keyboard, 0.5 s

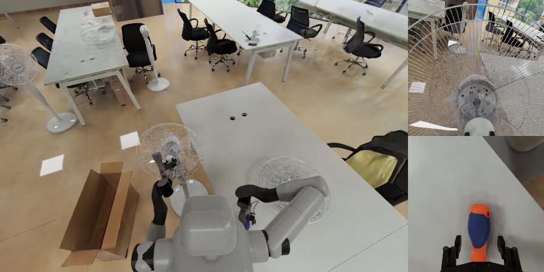R 218 1154 309, 17 97 -16, -90 22 37, 59. L -249 974 622, -10 41 91, 94 -25 22, 32. Camera 1189, -3 76 65, 100 3 0

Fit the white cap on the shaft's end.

R> d3 f8 w2 x1 L> a1 f4 w10 x10
